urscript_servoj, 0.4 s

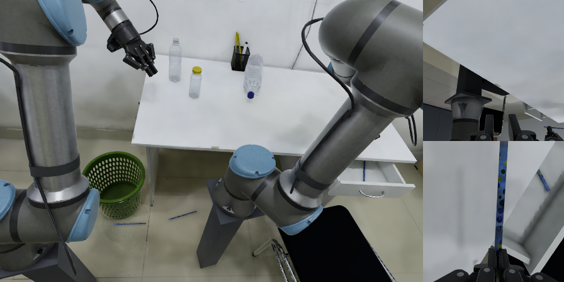R joints -153 -102 -113 -57 85 13, 90 -820 808, -10 -2 -100, -97 -24 10, 6. L joints -102 -118 -79 -111 52 -39, 448 -97 918, -58 -49 -65, 64 -77 0, 18. Camera -332 0 1478, 58 -29 -76, -28 -95 15
servoj([-2.6693, -1.7839, -1.9708, -1.0015, 1.4922, 0.2346]) # right
rq_move(237) # right
servoj([-1.7835, -2.0598, -1.3862, -1.9304, 0.9141, -0.6751]) # left
rq_move(201) # left

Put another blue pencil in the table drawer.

servoj([-2.9373, -2.0542, -1.8394, -0.8384, 1.5887, 0.2471]) # right
rq_move(255) # right
rq_move(204) # left
